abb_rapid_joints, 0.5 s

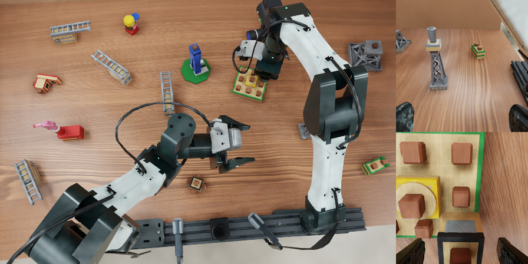R joints 11 132 113 -71 2 -58, 441 -177 50, 0 0 -100, 93 -37 0, 59. L joints -41 81 26 40 48 11, 185 -72 176, 2 -98 -20, -100 -2 -1, 67. Camera -4 50 883, 31 -1 -95, -7 -100 -1
T_ROB_R: MoveAbsJ [10.5,132.2,112.8,-71.1,1.7,-58.5], vmax, fine, tool0;
T_ROB_R: g_MoveTo 58.8;
T_ROB_L: MoveAbsJ [-40.7,80.6,25.7,40.2,48.0,11.1], vmax, fine, tool0;
T_ROB_L: g_MoveTo 67.3;

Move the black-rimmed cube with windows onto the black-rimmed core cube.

T_ROB_R: MoveAbsJ [10.5,132.5,112.8,-71.0,1.7,-58.5], vmax, fine, tool0;
T_ROB_R: g_MoveTo 18.4;
T_ROB_L: g_MoveTo 67.5;
